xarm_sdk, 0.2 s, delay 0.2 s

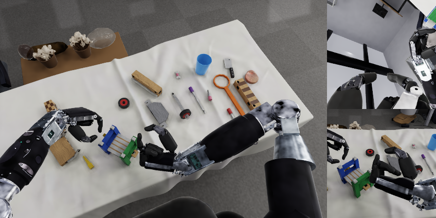R 339 -40 201, 92 34 20, -19 83 -53, 18, tips 27 22 142, 16 62 140, 2 26 75, -14 30 76, -32 34 79. L 435 98 84, -46 -36 -82, 60 -80 1, 13, tips -15 30 138, -5 67 135, 6 33 70, 22 35 69, 39 39 69. Camera 125 -7 764, 41 -18 -89, -39 -92 1
right.set_servo_cartesian([339.3, -40.2, 201.1, -69.6, 55.5, -52.7])
right.set_gripper_position(152)
right.move_thumb(27.4, 22.4, 142.1)
right.move_index(16.1, 62.3, 140.3)
right.move_middle(1.8, 26.4, 74.6)
right.move_ring(-14.4, 29.7, 76.1)
right.move_little(-31.7, 33.5, 78.7)
left.set_servo_cartesian([434.9, 98.0, 84.4, 179.3, 35.4, 36.7])
left.set_gripper_position(108)
left.move_thumb(-15.1, 30.1, 138.3)
left.move_index(-5.0, 67.4, 134.6)
left.move_middle(5.7, 33.0, 69.5)
left.move_ring(22.1, 34.6, 68.6)
left.move_little(38.7, 38.8, 69.5)

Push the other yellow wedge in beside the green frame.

right.set_servo_cartesian([339.4, -40.2, 200.9, -69.6, 55.4, -52.7])
right.set_gripper_position(200)
right.move_thumb(27.4, 22.6, 142.0)
right.move_index(16.1, 62.1, 140.3)
left.set_servo_cartesian([392.7, 166.7, 53.1, 179.4, 14.8, 22.9])
left.set_gripper_position(206)
left.move_thumb(-15.0, 28.0, 139.0)
left.move_index(-5.0, 68.5, 134.9)
